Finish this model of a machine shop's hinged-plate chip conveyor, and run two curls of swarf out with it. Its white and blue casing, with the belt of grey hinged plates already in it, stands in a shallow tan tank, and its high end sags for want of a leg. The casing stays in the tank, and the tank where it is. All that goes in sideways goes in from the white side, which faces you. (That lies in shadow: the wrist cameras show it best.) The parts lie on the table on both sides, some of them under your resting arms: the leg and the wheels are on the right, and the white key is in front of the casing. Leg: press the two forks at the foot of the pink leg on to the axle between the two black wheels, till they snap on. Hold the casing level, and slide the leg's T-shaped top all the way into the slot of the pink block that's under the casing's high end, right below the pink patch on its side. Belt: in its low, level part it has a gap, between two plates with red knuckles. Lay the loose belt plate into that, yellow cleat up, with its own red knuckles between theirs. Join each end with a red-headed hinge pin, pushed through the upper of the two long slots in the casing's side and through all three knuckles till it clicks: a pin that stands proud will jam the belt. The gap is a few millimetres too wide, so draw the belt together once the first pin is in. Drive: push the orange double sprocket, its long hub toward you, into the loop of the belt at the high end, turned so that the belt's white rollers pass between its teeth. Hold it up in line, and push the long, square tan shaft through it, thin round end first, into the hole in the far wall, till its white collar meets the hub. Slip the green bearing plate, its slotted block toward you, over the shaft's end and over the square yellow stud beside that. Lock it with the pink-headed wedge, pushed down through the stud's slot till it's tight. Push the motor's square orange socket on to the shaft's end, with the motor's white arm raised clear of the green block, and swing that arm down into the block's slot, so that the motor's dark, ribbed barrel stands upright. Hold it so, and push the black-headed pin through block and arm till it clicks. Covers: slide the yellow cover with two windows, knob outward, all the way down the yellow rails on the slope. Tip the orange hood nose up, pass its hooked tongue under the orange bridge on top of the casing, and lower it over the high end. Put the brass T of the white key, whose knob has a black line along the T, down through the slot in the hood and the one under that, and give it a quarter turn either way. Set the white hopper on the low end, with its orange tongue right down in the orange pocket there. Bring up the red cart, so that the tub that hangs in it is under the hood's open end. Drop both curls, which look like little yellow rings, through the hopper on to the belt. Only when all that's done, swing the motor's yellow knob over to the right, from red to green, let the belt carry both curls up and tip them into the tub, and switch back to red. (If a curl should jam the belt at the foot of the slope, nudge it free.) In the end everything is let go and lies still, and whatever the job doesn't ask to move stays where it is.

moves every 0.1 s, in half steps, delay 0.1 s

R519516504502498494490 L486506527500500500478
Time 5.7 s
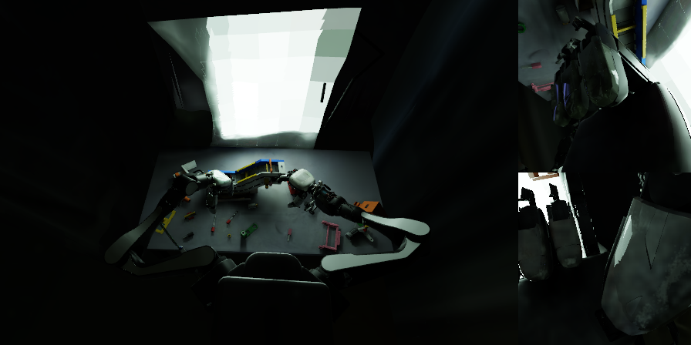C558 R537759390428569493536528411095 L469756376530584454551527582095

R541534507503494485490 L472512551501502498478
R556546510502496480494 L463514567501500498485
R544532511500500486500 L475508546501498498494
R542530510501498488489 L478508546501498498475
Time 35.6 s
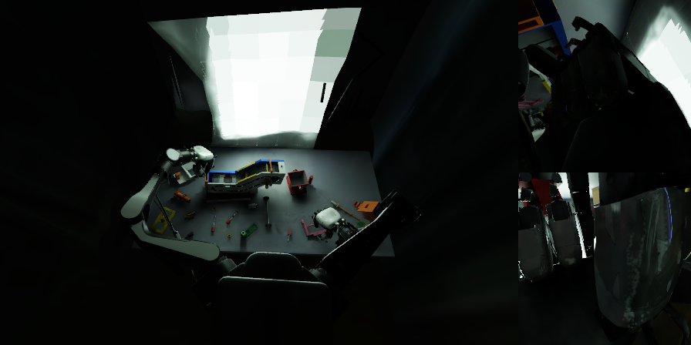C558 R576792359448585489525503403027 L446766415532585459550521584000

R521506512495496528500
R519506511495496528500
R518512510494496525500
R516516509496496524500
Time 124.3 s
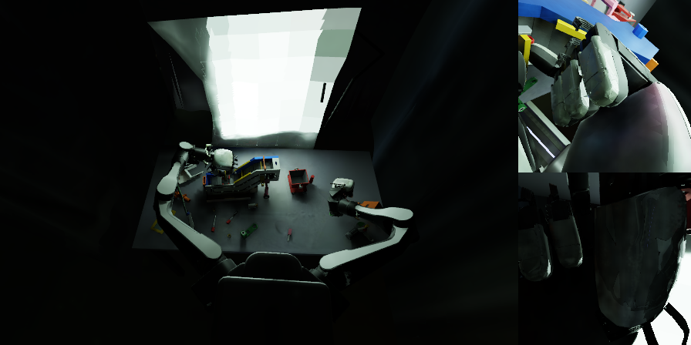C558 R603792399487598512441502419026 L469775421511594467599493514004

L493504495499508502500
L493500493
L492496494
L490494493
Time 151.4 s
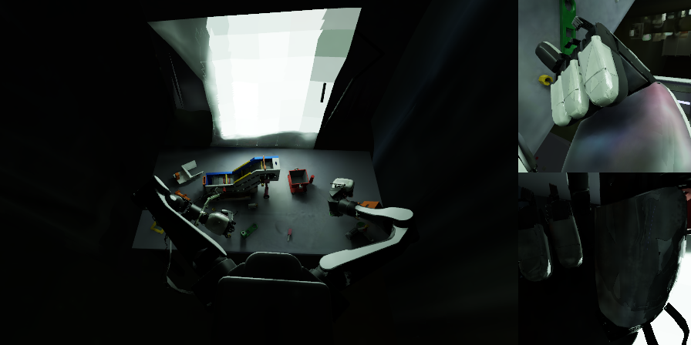C558 R603792399487598512441502419027 L473792370520594528583498445029

L504540505
L504532505
L501526506
L501520506
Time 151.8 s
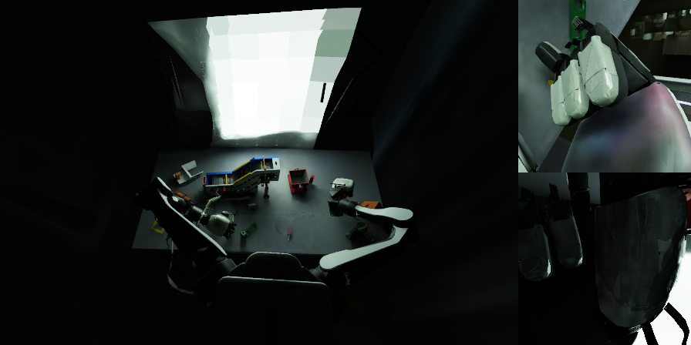C558 R603792399487598512441502419027 L473798370521594527583498444029

L502518504
L502516504
L501514506502498501500
L501512506
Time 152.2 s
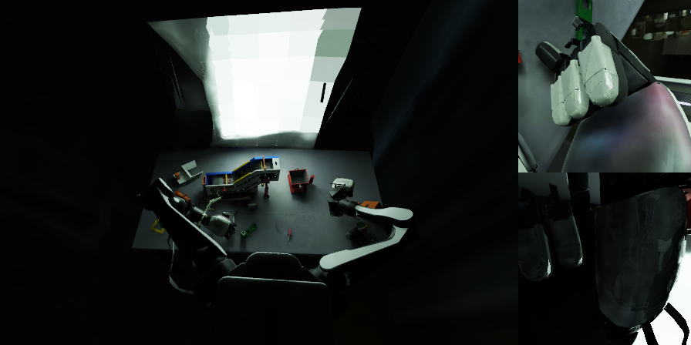C558 R603792399487598512441502419027 L474801371520594528583498444029

L500512503
L500508503
L500506503499500502479
L500506503500500500479
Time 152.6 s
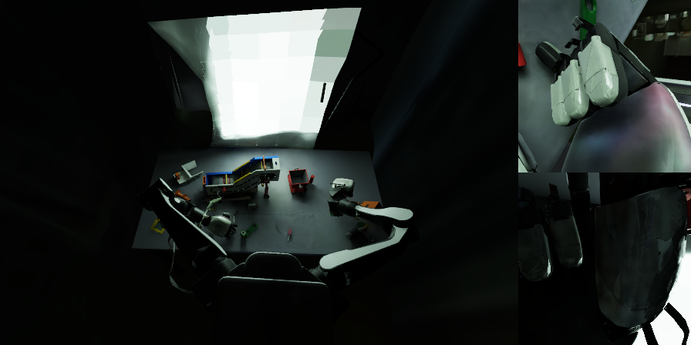C558 R603792399487598512441502419027 L474802371520594528583499445026

L500506503502500501478
L500502500500500500487
hold
hold
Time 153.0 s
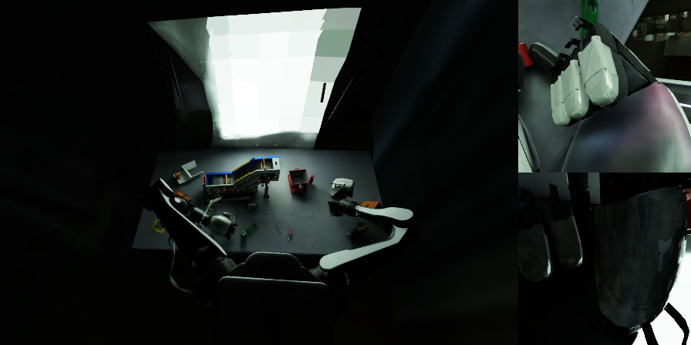C558 R603792399487598512441502419027 L474802372521594528583498445004

L500504500
L500504500
L500504500
L500504500
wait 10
L500502500502498501533
L500502500502498501533
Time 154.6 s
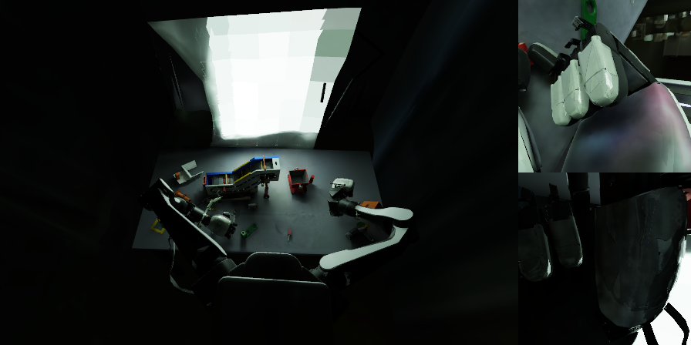C558 R603792399487598512441502419027 L474802372521593529583498444006

L498504499499500502525
L497496500500500500515
L493484503497498505510
L491468503493496507507
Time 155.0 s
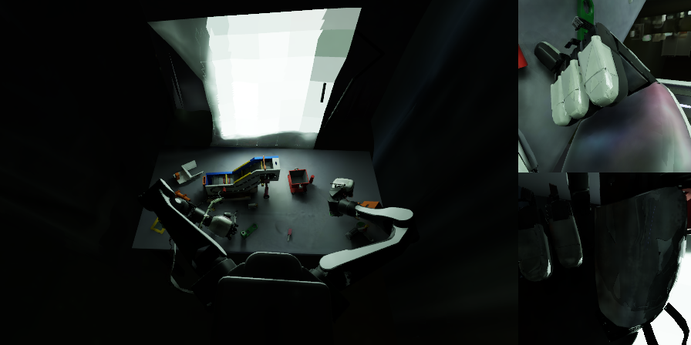C558 R603792399487598512441502419027 L475802371520594526584497446026

L494466501486494510505
L506468502481492509505
L513470499480492508500
L511472498480492508500
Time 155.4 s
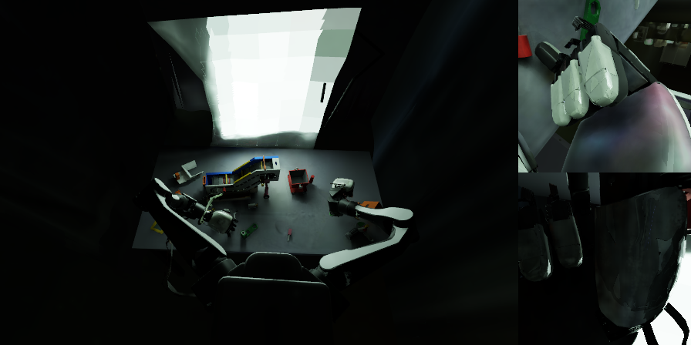C558 R603792399487598512441502419027 L472799371507599513588500452027

L509474497478492507500
L509474501479492510500
L509480501489496505500
L510486502
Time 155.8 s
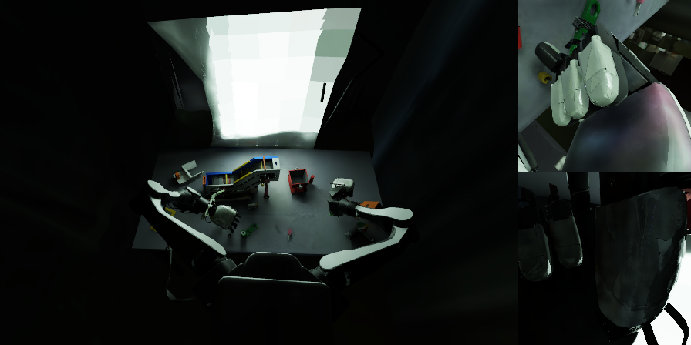C558 R603792399487598512441502419027 L473796371499600499591501459028

L506492495501504496500
L508492496499504494500
L508492496
L508492496
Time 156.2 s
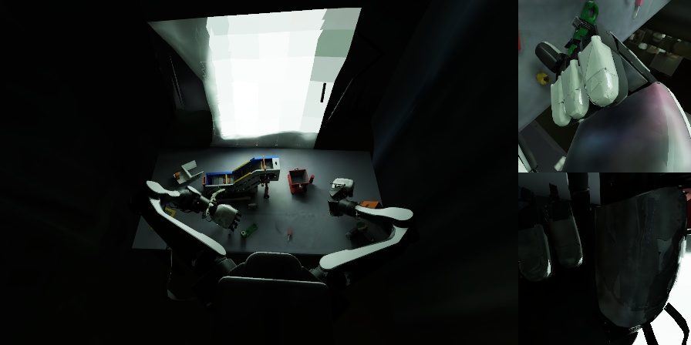C558 R603792399487598512441502419027 L473795371499600499591501458028

L504494498
L504496498
hold
hold
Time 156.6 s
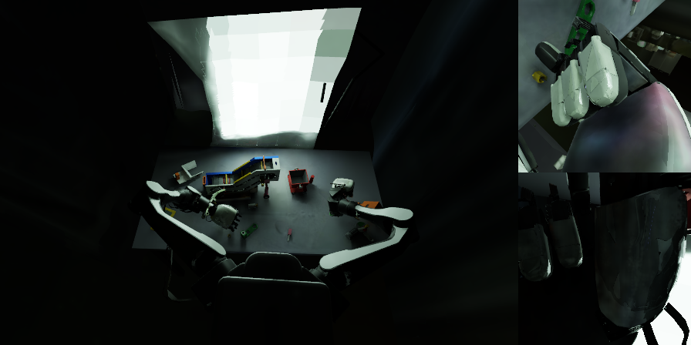C558 R603792399487598512441502419027 L473795370500600499590499457028

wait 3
L503514502500504500500
L508524503500506500500
L508528503500506500500
L506522502
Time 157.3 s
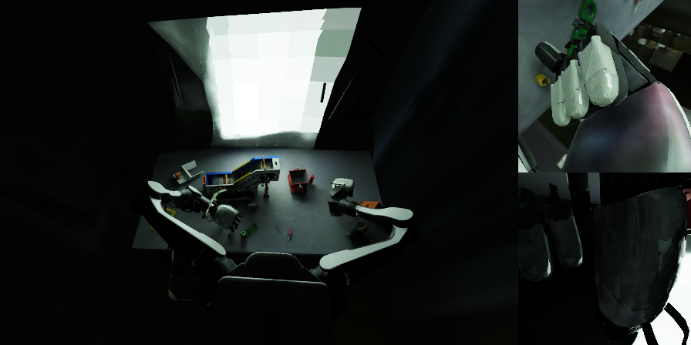C558 R603792399487598512441502419027 L474798371501600499589499455028

L502518501
L499516502
L500514500
L500514500
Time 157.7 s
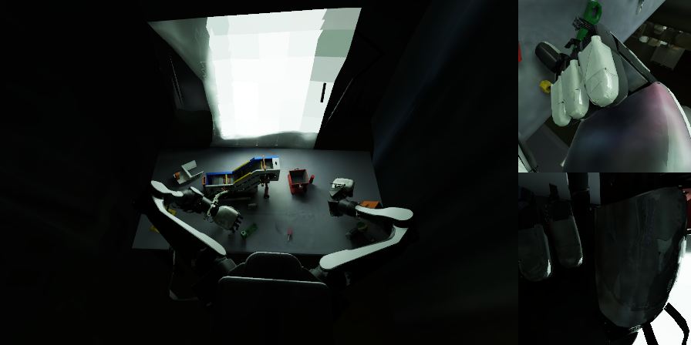C558 R603792399487598512441502419027 L475800371501600499588499453028

L499514502
L497514500500502503500
L497510500502502501479
L499506502500500500479
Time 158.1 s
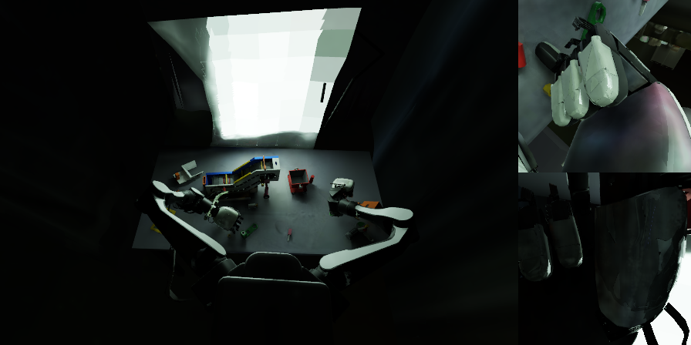C558 R603792399487598512441502419027 L475802371501600500588499453025

L497504500499498502479
L497504500499500502488
L498504499
L500504500
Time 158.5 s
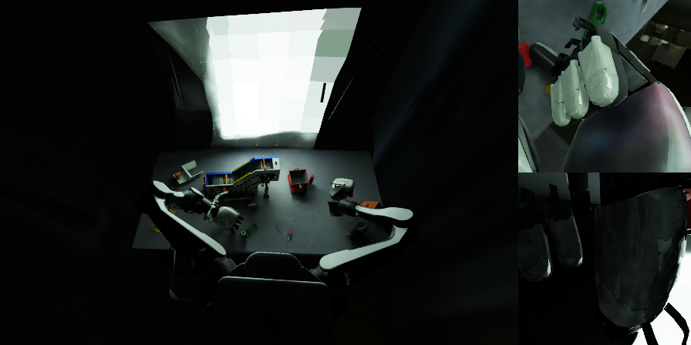C558 R603792399487598512441502419027 L475802372501600500588499453007

hold
hold
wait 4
L500502500500500500514
L500502500500500500514
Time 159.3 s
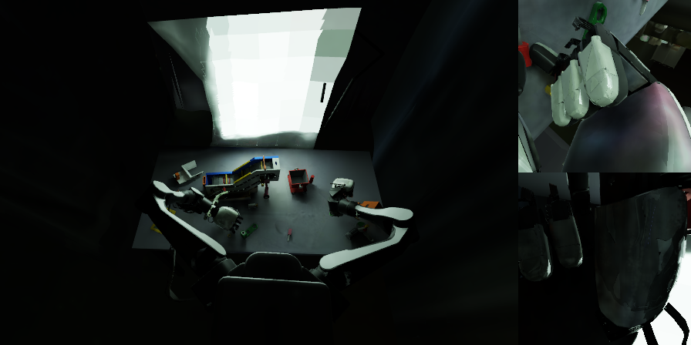C558 R603792399487598512441502419027 L475802372501600499588499453006

L501504498500500500507
L498506499
L498506499
L498508499
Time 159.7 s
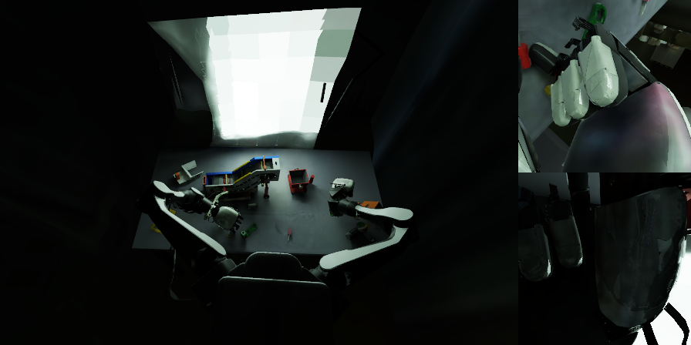C558 R603792399487598512441502419027 L475802372501600499588498453010

L498506499502500501489
L498506499502500501489
L498506499
L498506499
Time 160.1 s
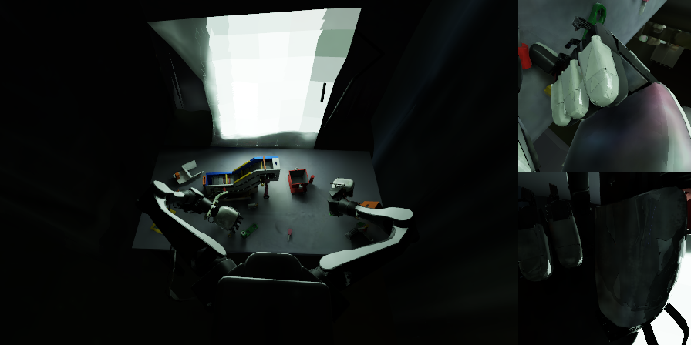C558 R603792399487598512441502419027 L475803372502600499588498453009

L498506499
L498506499
L497506500
L497506500
L498506499
L498506499
L498506499
L497506500
L497506500
L498506499
L498506499
L498506499
L497506500
L497506500
L498476499
L498446499
L498436513500486493496
L501442527501474484500
L500458532500468483500
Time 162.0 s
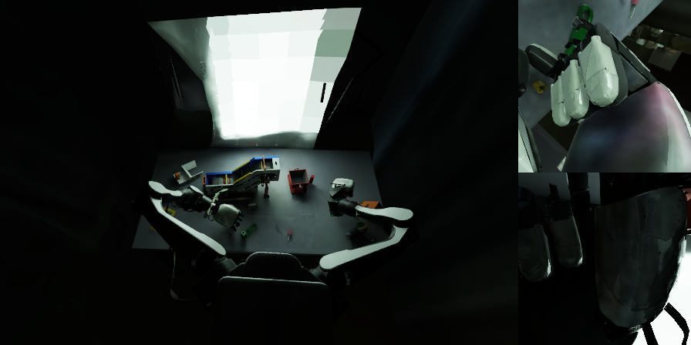C558 R603792399487598512441502419027 L476795374505600500592496461000

L499468533500466483500
L500472532500468483500
L500474532500468483500
L501480520501480488500
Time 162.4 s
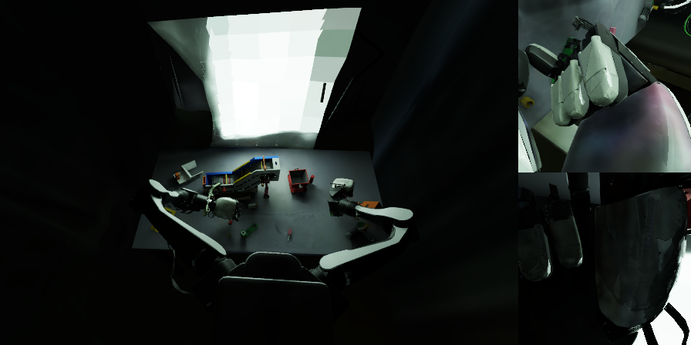C558 R603792399487598512441502419027 L476791381515599503597486482000

L500482517501482488500
L501480520502480487500
L500480522499480487500
L500484510499490492500
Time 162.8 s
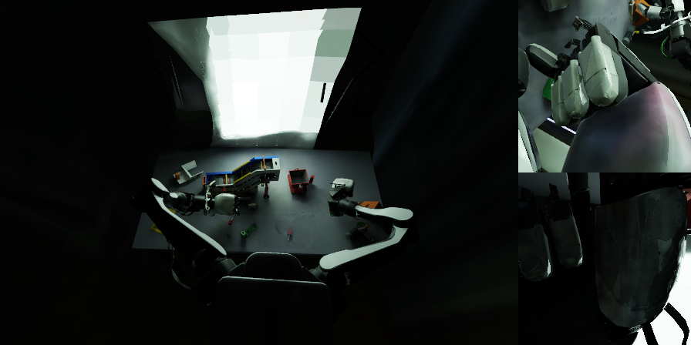C558 R603792399487598512441502419027 L476789384520598505598480495000

L499484509503492492500
L496484512503490492500
L499484512501490491500
L499482512503490492500
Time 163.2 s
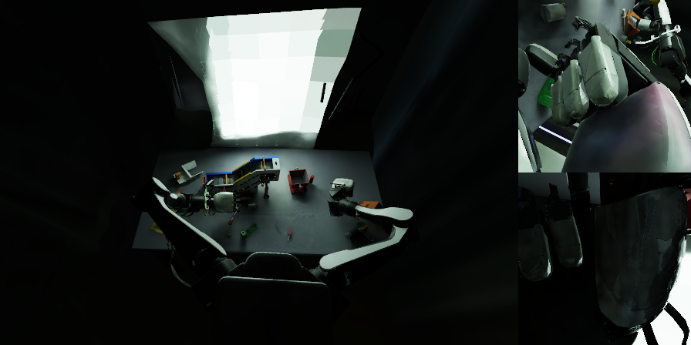C558 R603792399487598512441502419027 L475789386522597507597477501000

L498482513502490494500
L498482510500490493500
L498484510502492494500
L498486506503496495500
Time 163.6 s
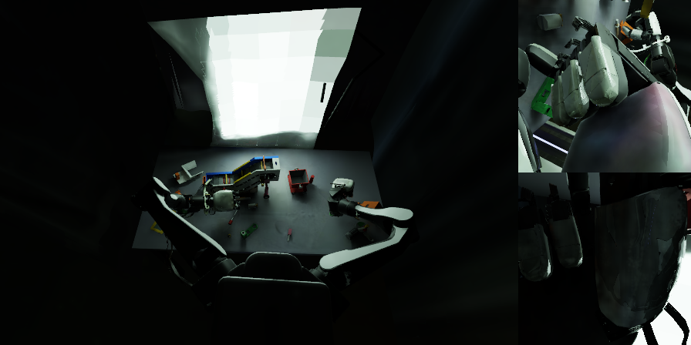C558 R603792399487598512441502419027 L475788388524597509597475508000

L501486506
L500488503
L500488503
L502486504
L502486504
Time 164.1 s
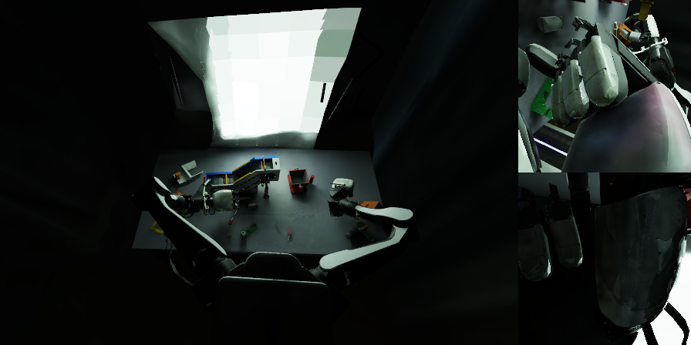C558 R603792399487598512441502419027 L475787388525596509596474508000

L500490503
L500494503
hold
hold
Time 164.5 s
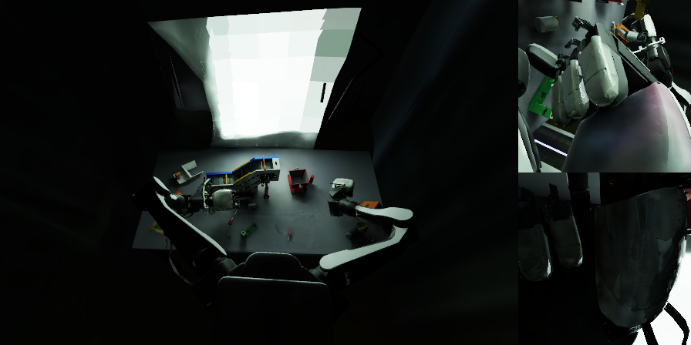C558 R603792399487598512441502419027 L475786388526596510596473508000

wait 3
L501508484497514508514
L503518468497528515509
L501522460498534520514
L499524460500534522513
L498522464499532519519
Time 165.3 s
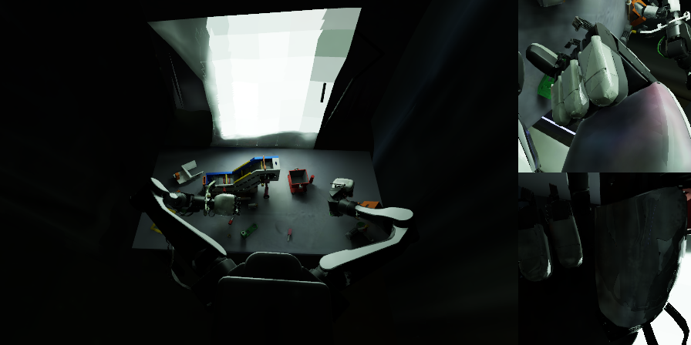C558 R603792399487598512441502419027 L476790381517599504598484487008

L500520468499526516516
L501516474500522514511
L500510486500512507508
L501508488501510506514
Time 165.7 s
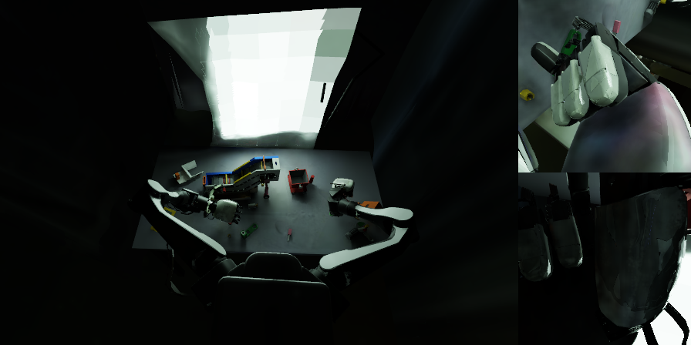C558 R603792399487598512441502419027 L476792375508600501596493473019

L499510487500510507513
L500510486500510507511
L502508487498508506508
L501506488499508504506
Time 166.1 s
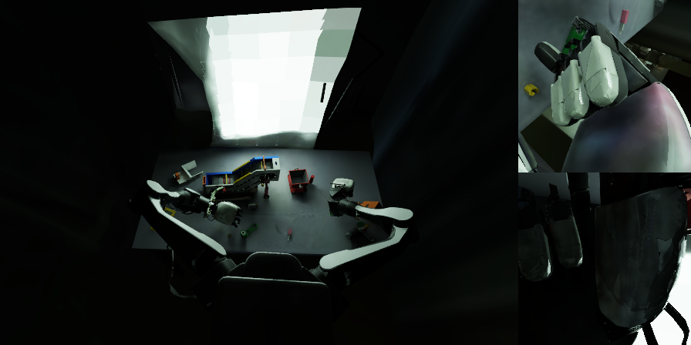C558 R603792399487598512441502419027 L475794373504600500594497467027

L502506490499508504505
L500508490499508504500
L501508491499508504500
L502506494
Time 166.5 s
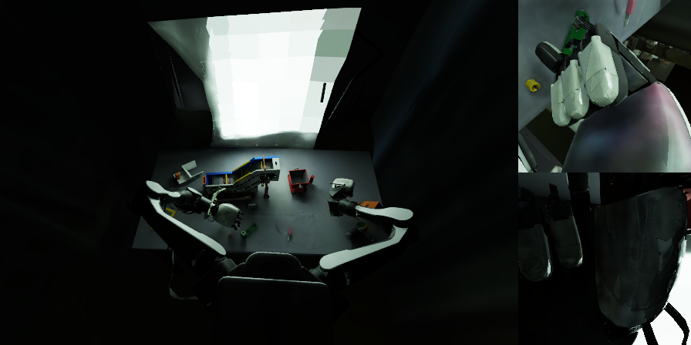C558 R603792399487598512441502419027 L476795371501600500592499462028

hold
hold
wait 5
L500514497500500500496
L500524497
